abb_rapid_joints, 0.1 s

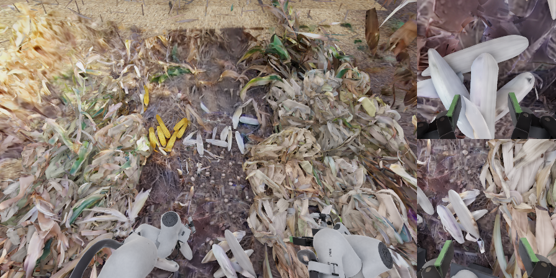R joints -27 -31 -12 -149 23 117 -51, 345 -402 587, 27 36 -90, 12 -93 -34, 91. L joints -17 0 10 -161 10 158 47, 353 194 343, -4 7 -100, -89 -46 1, 70. Camera 146 -10 1547, 61 4 -79, 6 -100 0
T_ROB_R: MoveAbsJ [-27.1,-30.8,-12.4,-149.4,22.8,116.8,-50.6], vmax, fine, tool0;
T_ROB_R: g_MoveTo 90.5;
T_ROB_L: MoveAbsJ [-17.3,0.2,9.5,-161.0,10.3,157.9,46.9], vmax, fine, tool0;
T_ROB_L: g_MoveTo 70.3;

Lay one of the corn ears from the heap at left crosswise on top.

T_ROB_R: MoveAbsJ [-27.0,-26.6,-13.3,-145.5,22.7,114.8,-50.2], vmax, fine, tool0;
T_ROB_L: MoveAbsJ [-17.3,0.1,9.5,-161.3,10.7,158.7,47.6], vmax, fine, tool0;
T_ROB_L: g_MoveTo 70.9;
